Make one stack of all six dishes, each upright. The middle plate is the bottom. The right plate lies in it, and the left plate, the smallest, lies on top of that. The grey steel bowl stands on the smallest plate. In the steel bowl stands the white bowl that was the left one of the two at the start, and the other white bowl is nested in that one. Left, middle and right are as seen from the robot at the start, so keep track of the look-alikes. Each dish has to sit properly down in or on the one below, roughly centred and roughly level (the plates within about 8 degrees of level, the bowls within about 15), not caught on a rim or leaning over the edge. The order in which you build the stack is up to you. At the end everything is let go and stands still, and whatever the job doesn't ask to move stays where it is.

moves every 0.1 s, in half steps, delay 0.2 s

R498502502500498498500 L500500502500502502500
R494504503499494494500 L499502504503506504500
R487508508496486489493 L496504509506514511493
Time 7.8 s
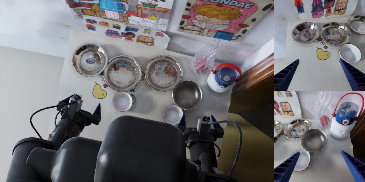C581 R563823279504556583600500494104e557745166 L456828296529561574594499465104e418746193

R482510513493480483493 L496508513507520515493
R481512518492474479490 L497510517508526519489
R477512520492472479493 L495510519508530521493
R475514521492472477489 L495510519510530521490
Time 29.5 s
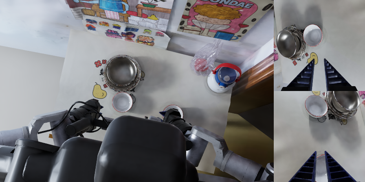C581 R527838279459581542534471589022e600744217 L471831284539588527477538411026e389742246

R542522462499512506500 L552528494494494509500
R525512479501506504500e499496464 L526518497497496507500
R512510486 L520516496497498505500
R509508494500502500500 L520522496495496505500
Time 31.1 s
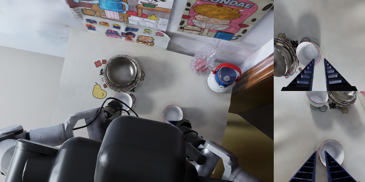C581 R535842271457578546543472586022e601742205 L487842283526594523481528406026e411758249

hold
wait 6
L500508502
L501516504
L503524508
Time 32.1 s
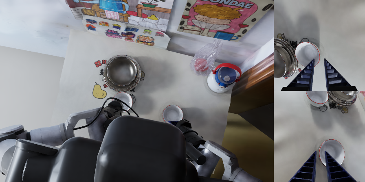C581 R535842271457578546543472586022e601742205 L487843283526594522480528406026e411759249

L504530509
L503526508500500500494
L501520506500500500494
L503510506500500500477
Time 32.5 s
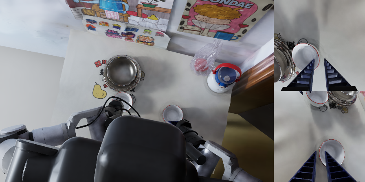C581 R535842271457578546543472586022e601742205 L487848284526594522480528406025e413759249

L503504504500500500480
L504500501500500500494
hold
L504496497
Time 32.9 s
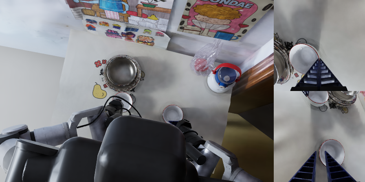C581 R535842271457578546543472586022e601742205 L487851285526594522481528406003e414760249

L503492495
L503470495
L502450498
L506430513
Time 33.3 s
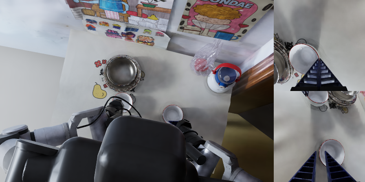C581 R535842271457578546543472586022e601742205 L487849284525594522480527406003e414760249

L507418527
L506430531
L507450525
L505476513
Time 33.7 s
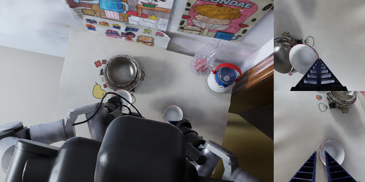C581 R535842271457578546543472586022e601742205 L487836286525594522480527406003e411758251

L503490508
hold
hold
hold
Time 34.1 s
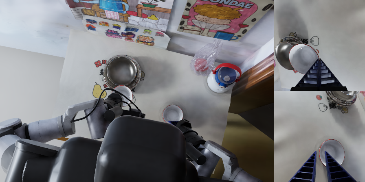C581 R535842271457578546543472586022e601742205 L488831289526594522480527406003e411757254

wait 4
L500500512
L500500524
L499500551500498500498
L498500567498496500498
L499498561
L501504559500498500498
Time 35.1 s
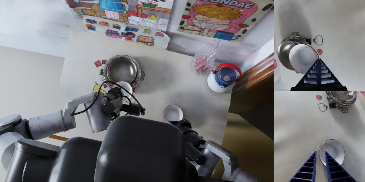C581 R535842271457578546543472586022e601742205 L488832295525594521481526405003e412756257

L501512563498498500498
L498512567
L500530555498496500498
L501550547
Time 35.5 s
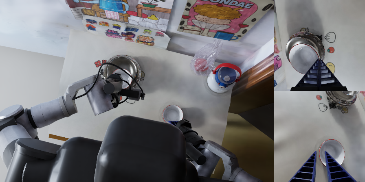C581 R535842271457578546543472586022e601742205 L487833307525595520482525405003e415755264

L497550529
L498544513
L500528502
L500512500
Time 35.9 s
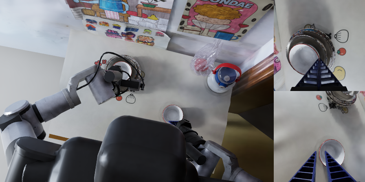C581 R535842271457578546543472586022e601742205 L487842315525595520484524404003e419756267

L502504500500500500514
L502504500500500500510
L502504500500502500506
hold
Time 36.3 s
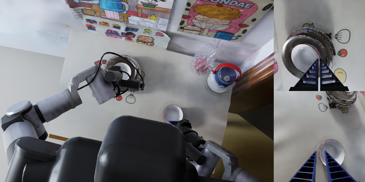C581 R535842271457578546543472586022e601742205 L487844316524595520484524404009e420756267

R502508502 L499490496
R503516504 L499478492
R501524508 L492462487500498500507
R501532508 L483452485500498500507
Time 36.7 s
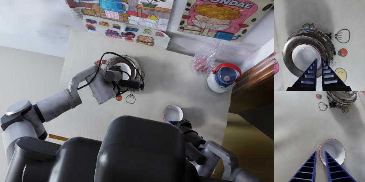C581 R536843271458578546543472586022e600743205 L487843315524595520483524404013e419756267

R503528506 L465464486500500500524
R503520504 L450478485500500500521
R498510502500500500477 L440488483500500500533
R498504500500500500477 L442490482500500498524
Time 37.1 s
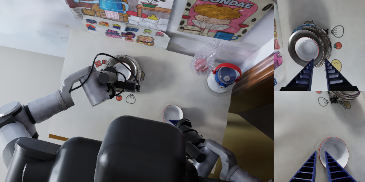C581 R536849273458578546543472586022e598745206 L481835313524595520484524404034e412753265

R498502500500500500491 L439488481500500500532
L438484481500500500521
R500494502 L440476483500500500522
R500488502 L440468485500500500513
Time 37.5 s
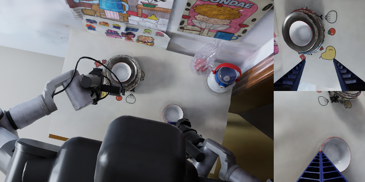C581 R536850273458578546543472586003e598746207 L468832309524595520484524404076e401748260

R500484502 L453468486500500498506
R492468510 L444460484500500500508
R483452517 L431450480500500500508
R479456520 L445460486500500500507
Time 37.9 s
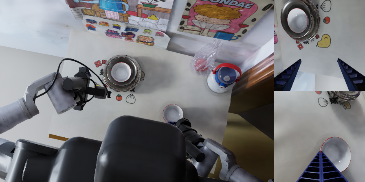C581 R536847273458578546543473586003e598745207 L456826306524595519484524404095e390739256

R483468517 L466476490
R492484510 L487490494
R497494505 L496498499
hold
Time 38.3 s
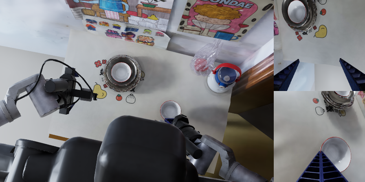C581 R532840276458578546543472586003e600744208 L446819303524595519484524404103e382728253

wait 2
R493496507
R484492513500498500498
R461484530500496502498
R446478540500494502498
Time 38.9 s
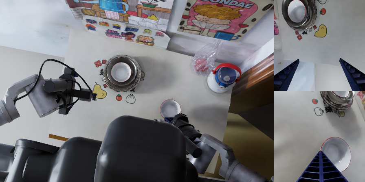C581 R532840277458578546543472586003e600744210 L446819303524595519484524404103e382728253

R456480535502494502498
R458482534502494502498
R452482537500494502498
R444476547502492502498
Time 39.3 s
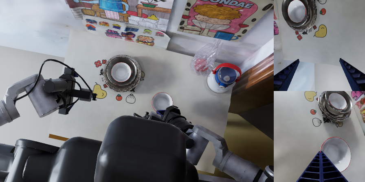C581 R523836285456578545541473587003e597747218 L446819303524595519484524404103e382728253

R465486529
R465488529
R456490537500494500498
R442482547502492502498
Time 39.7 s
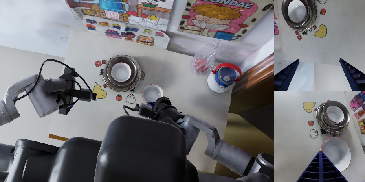C581 R515833291454577544538472588003e593749226 L446819303524595519484524404103e382728253

R467490531
R464496527500496500498
R454500537500494500498
R442492549502492502498
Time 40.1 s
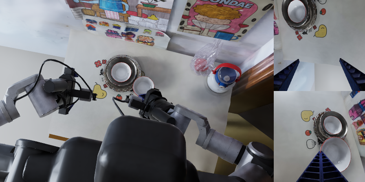C581 R506831299453577543535472589003e588751234 L446819303524595519484524404103e382728253

R467498531
R467504531e466508523
R454512537500496500498e451510531
R444506547502494502498
